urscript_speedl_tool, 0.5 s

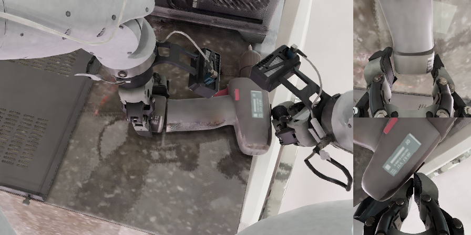R 213 706 387, -35 84 42, 76 -1 65, 0. L 6 710 400, 20 98 -2, -8 -1 -100, 58. Camera 734, 6 87 48, 100 -7 0

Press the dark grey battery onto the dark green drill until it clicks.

speedl(in_tool([0.001, -0.004, 0.000, 0.01, 0.02, -0.01]), a=5) # right
rq_move(255) # right
speedl(in_tool([0.018, 0.003, 0.001, -0.02, 0.03, 0.00]), a=5) # left
rq_move(220) # left
